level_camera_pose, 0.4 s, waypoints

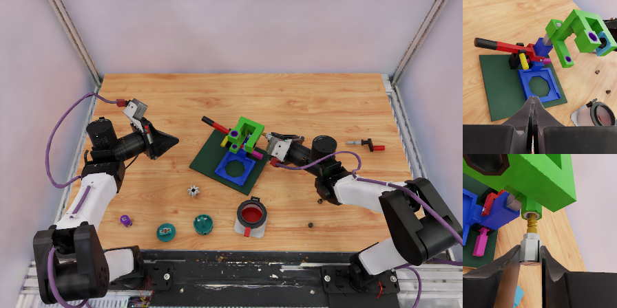R 105 794 532, -77 17 62, 34 -72 61, 22. L -171 739 498, 78 17 60, 61 -41 -68, 0. Camera 954, -2 86 52, 100 2 0
R526698383423517562534428561022 L457685375578517560561459432000

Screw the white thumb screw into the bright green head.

R522698385423517562534428561009 L457685374578517560561459432000
